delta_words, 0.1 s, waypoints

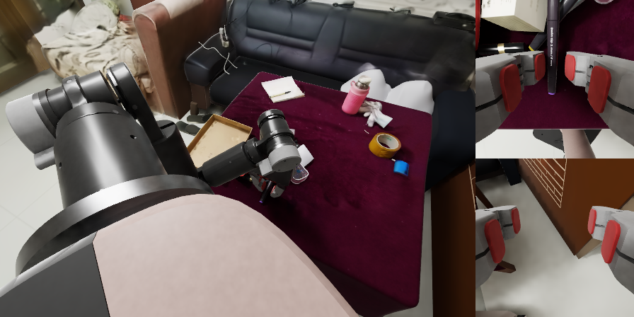R 677 735 -145, 64 66 39, 52 -1 -85, 106. L 115 749 433, 10 98 15, 86 0 -51, 35. Base. Head 58 52. Camera 776, 0 79 61, 100 0 0

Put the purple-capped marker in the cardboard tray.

R right 0 tipaway 0 L down 2 away 1 tipaway 0 open 1 B500501500 E497500
